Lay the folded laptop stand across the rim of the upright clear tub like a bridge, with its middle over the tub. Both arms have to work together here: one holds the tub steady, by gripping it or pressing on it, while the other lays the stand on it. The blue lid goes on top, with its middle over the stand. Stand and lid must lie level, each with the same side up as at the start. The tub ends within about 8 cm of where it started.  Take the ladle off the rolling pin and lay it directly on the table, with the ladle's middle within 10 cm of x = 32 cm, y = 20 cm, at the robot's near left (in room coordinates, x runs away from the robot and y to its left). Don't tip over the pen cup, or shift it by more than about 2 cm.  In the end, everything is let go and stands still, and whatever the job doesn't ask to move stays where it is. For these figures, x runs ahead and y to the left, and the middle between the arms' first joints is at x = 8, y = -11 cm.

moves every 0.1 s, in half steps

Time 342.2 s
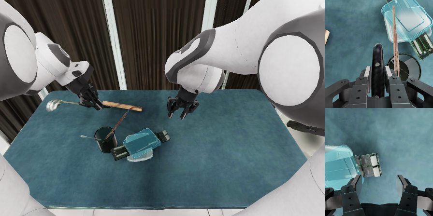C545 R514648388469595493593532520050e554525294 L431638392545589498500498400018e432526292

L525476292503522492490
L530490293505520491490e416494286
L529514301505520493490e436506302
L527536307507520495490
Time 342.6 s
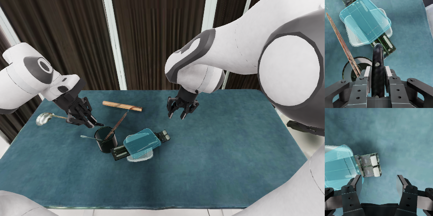C545 R514648388469595493593532520050e554525294 L431637365546588492488497401018e421523269

L528572329508520497490
L529600354508520497490
L530630382508520497490
L529650404506520499490
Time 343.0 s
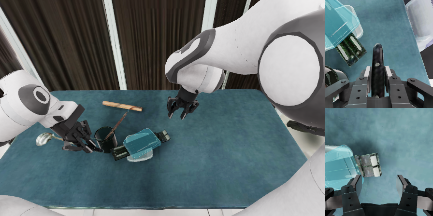C545 R514648388469595493593532520050e554525294 L433650346546588489479499402018e419524259

L523650425504516500490
L523644439502514500490
L519626453498512500490
L512612464498510502490
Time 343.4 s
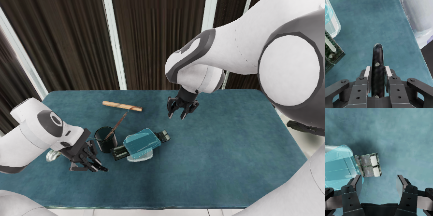C545 R514648388469595493593532520050e554525294 L436668338547587489473502404018e421523271

L505598475497506504490
L498588482497504504490
L494572487497504506490
L491560491499504506490
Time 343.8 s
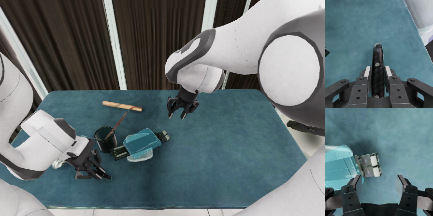C545 R514648388469595493593532520050e554525294 L437679337547587488472502404018e429524288

L491550493499502506490
L495542493
L501530492
L505522489
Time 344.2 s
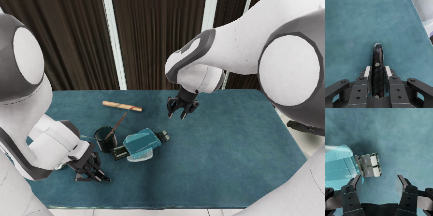C545 R514648388469595493593532520050e554525294 L435684337545588488471501404018e435526296

L509514491
L511508491
L513506490
L513506488
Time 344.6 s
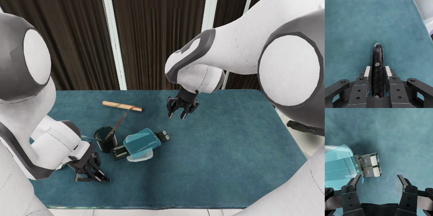C545 R514648388469595493593532520050e554525294 L435685337545589488471501404018e436527297

L511506489
L509504487
L505502489
L503500494
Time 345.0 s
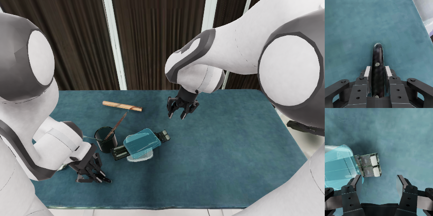C545 R514648388469595493593532520050e554525294 L436685336545589487471501404018e437527298

L503500494
L503500494
L503500494500500498527
L503498494500500498527
L503498494500500498526
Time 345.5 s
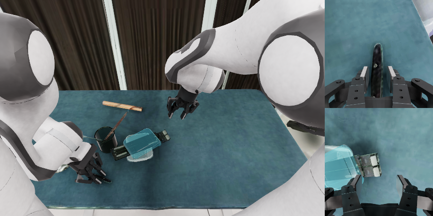C545 R514648388469595493593532520050e554525294 L436685336545589487471501404031e437527298

L502498496500500498518
L502484498500500498510
L502468500
L502440502
